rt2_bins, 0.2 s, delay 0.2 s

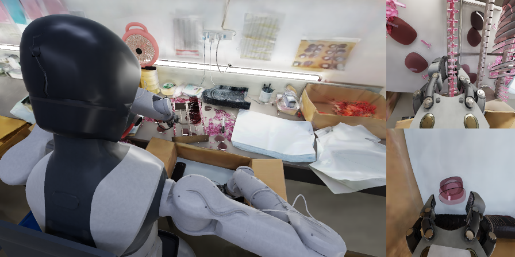R 202 -326 54, 1 33 -94, 100 -3 0, 77. L 547 -4 203, 54 -6 -84, 30 -92 26, 16. Camera -181 -279 935, 68 15 -71, 22 -98 0

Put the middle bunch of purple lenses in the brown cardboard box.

0 127 128 146 128 129 128 90 128 128 128 128 128 128 255
